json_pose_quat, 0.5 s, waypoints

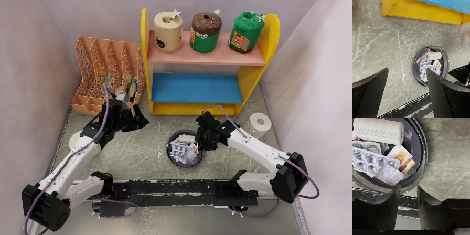R 172 -143 98, 29 16 -94, 5 -99 -15, 29. L 257 145 195, 67 -45 -59, -11 -85 51, 68. Camera -175 24 944, 52 -5 -85, -2 -100 4
{"right": {"position": [0.172, -0.143, 0.098], "rotation": [0.079, -0.986, -0.015, -0.147], "gripper": 0.029}, "left": {"position": [0.257, 0.145, 0.195], "rotation": [0.269, 0.891, 0.047, 0.362], "gripper": 0.068}}

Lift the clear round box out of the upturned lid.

{"right": {"position": [0.164, -0.158, 0.100], "rotation": [0.034, -0.985, 0.085, -0.146], "gripper": 0.024}, "left": {"gripper": 0.067}}
